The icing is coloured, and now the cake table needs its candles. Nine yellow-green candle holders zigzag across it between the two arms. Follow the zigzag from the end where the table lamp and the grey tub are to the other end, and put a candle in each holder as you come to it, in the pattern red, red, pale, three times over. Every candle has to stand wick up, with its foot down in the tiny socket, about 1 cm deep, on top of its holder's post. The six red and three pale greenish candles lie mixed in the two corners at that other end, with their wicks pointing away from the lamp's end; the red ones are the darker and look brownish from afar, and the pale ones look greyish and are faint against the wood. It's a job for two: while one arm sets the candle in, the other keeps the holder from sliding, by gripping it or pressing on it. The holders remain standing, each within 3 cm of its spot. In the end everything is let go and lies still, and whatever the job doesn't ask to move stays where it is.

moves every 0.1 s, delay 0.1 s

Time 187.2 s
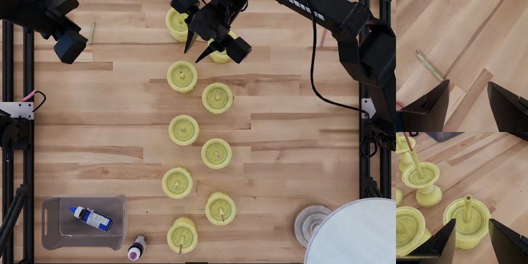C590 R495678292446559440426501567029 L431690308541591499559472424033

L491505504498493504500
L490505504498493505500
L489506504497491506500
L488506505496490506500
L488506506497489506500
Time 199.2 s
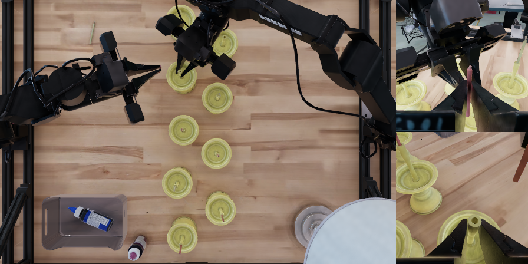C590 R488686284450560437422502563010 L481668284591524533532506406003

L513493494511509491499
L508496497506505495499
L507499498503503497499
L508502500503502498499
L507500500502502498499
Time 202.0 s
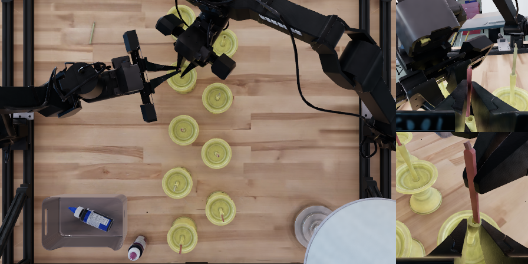C590 R488686284450560437422502563010 L491670284597510523522517404003

L499503500
L499503500
L499502499
L499503499
L499503499
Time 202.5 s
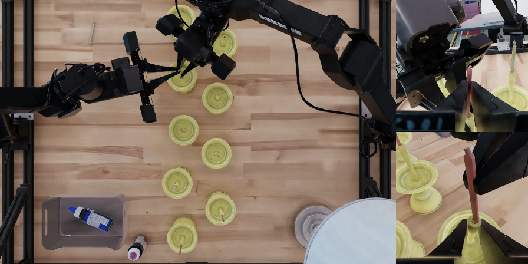C590 R488686284450560437422502563010 L491671284597509523521517404003

L499503499
L499503498
L500503499
L500503498
L500503499498500501498
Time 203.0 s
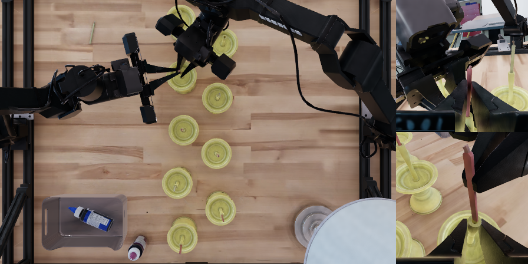C590 R488686284450560437422502563010 L491671284597508524522517404003

L500504500496500500498
L500504502493500499498
L500504503491500499498
L500503502494500499498
L500503502495500499498
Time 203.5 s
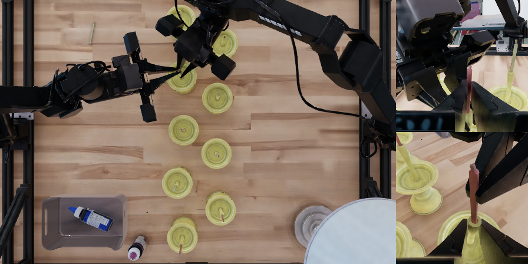C590 R488686283451560437422502563010 L491673284597510523523508403003

L500503503494500499498
L500502502496500499498
L500502501497500499498
L500504502
L500503501
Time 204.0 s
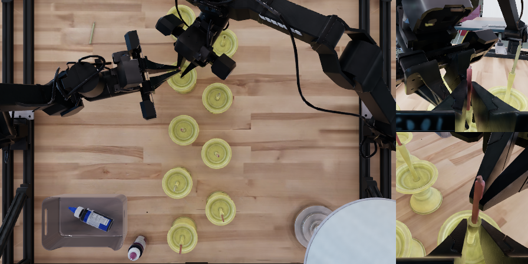C590 R488686284450560437422502563010 L491674285597509523523501403003

L500502500
hold
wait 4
L500501500499500500516
L500501500499500500516
R500500501501500500514 L499500500500500500513
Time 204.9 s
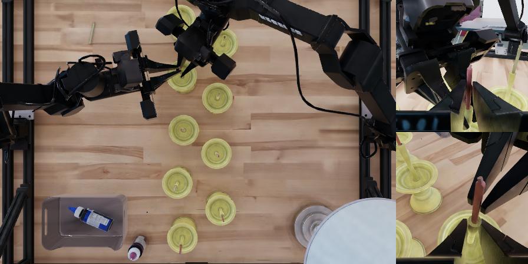C590 R488686284450560437422502563010 L491675285597510523523500403011

R501500501500500500514 L500496500
R501500501500500500512 L496495500500501500507
L492494500500501500507
R503497503500501500505 L490493503500502501505
R506494506 L490492506500504502500
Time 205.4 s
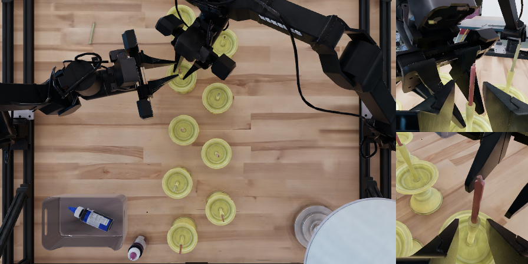C590 R488686283450560437422502563024 L489673285597510522522500402024

R508493507500501499500 L491490508501504503500
R506495506 L493492506501504503500
R507494506499503499500 L496491506501504502500
R509493506499504498500 L496490509501504503500
R511492507499505497500 L497489510501505503500
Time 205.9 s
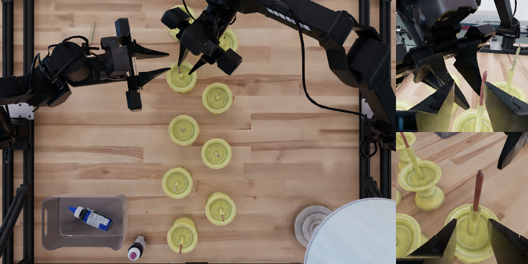C590 R492683286449560438424503565027 L485669289598515515515501401025

R512492507499505497500 L496489510501506503500
R511494506499505498500 L497490509501505503500
R512494505498506497500 L498492509501505503500
R513495504498507496500 L500493509501505503500
R513494504498508496500 L500493509501506504500
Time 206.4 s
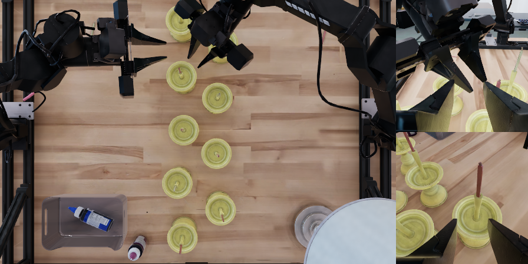C590 R497679289447561442431508572027 L484665294598521507506502400025

R513493504498508496500 L501493509501506504500
R511495504498507496500 L501495508501504502500
R511496503499507497500 L503498507501503502500
R512495504498507497500 L506501505500504503500
R513494504498508496500 L508501506501504503500
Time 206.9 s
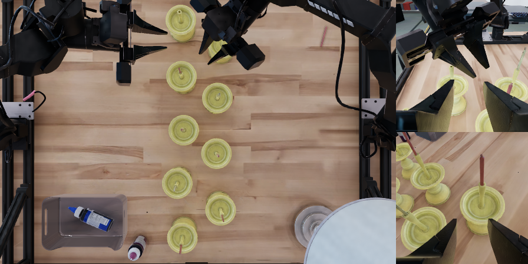C590 R503676291443563447441514580027 L485664298597526499498503400025

R513494504498508495500 L508502506501504502500
R511496503499507496500 L506501505501503502500
R511496503498507497500 L507502505500503502500
R513495504498507496500 L508503505500504502500
R514494504498508496500 L509504505501504502500
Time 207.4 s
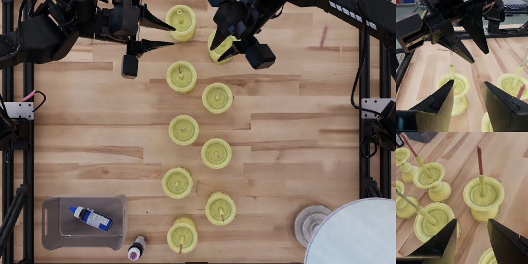C590 R509673292441565452453520586027 L489665300595530493491503400025

R514494504498508496500 L509504504501504502500
R511495503498507497500 L508503504501503502500
R511495503499507496500 L508503503501503502500
R512495503499507496500 L508504504501503502500
R513495504498508496500 L508504504500504502500
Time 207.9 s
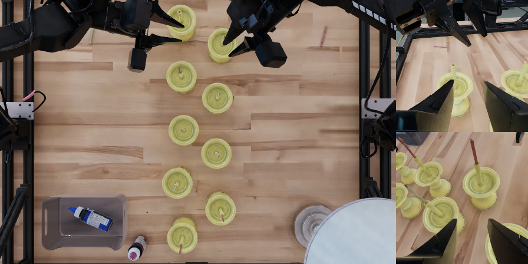C590 R515670294440568458466526590027 L493668302593534488486504401025

R514495504497508496500 L508504504500504503500
R511495503498507496500 L507501503501503502500
R511497503499507496500 L507502504501503502500
R513498503499507496500 L507502503501504502500
R515499504498508496500 L507503504500504502500
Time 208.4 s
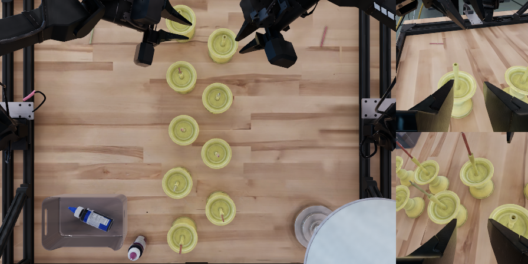C590 R521668296440571464479530593027 L496670304591538482479503402025

R515498505498508496500 L507503504501504502500
R511499503498507496500 L506502503501503502500
R511502503498506497500 L505502502501503502500
R512506504498506497500 L505502502500503502500
R514507505498507496500 L505502503500503502500
